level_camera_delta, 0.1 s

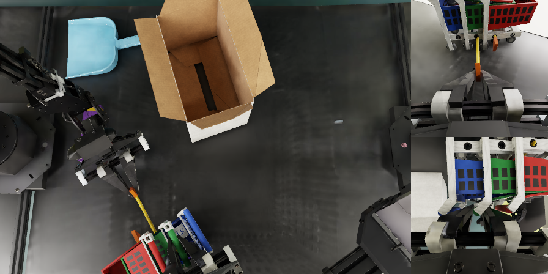R -67 673 -36, -44 55 71, -87 -4 -50, 11. L -176 755 75, 46 40 -79, -86 0 -51, 6. Camera 802, -3 97 24, 100 3 0

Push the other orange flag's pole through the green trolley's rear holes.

R499500501500500501489 L507500496500500500494
